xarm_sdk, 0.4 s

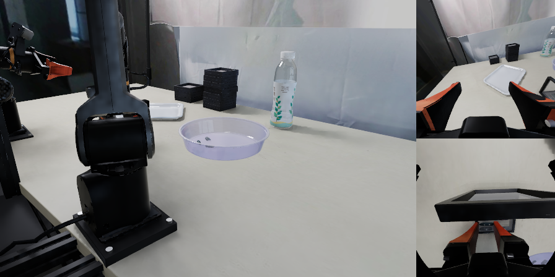R 188 12 23, 0 2 -100, 100 -6 0, 35. L 170 294 177, 98 3 -21, -1 -98 -18, 100. Camera -194 -637 289, 69 63 -36, 67 -74 0
right.set_servo_cartesian([187.9, 12.4, 22.8, -179.7, -0.9, 86.3])
right.set_gripper_position(294)
left.set_servo_cartesian([170.1, 293.8, 176.6, -140.1, -74.2, -39.2])
left.set_gripper_position(849)

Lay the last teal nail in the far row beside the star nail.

right.set_servo_cartesian([190.8, -0.3, 65.3, -179.9, -1.2, 76.1])
right.set_gripper_position(307)
left.set_servo_cartesian([170.1, 293.6, 176.6, -140.2, -74.2, -39.1])
left.set_gripper_position(850)
